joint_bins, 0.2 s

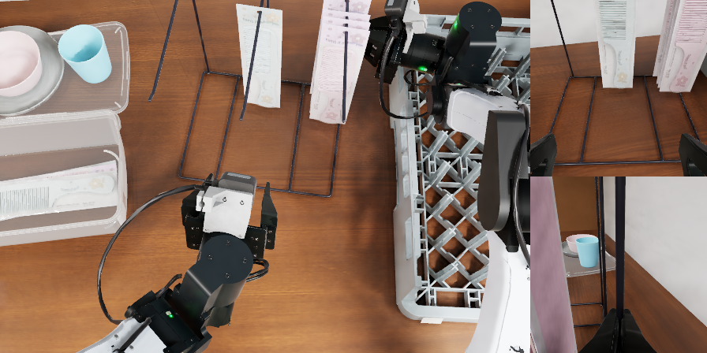R joints -4 136 85 50 -73 -3, 543 -125 172, 35 94 0, 93 -35 3, 4. L joints -49 76 24 31 -35 -11, 302 45 166, 93 -21 -31, -22 -98 1, 76. Camera 32 25 892, 36 -2 -93, -5 -100 0

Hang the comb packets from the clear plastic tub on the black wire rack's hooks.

128 128 128 128 128 128 0 137 107 131 91 128 108 205
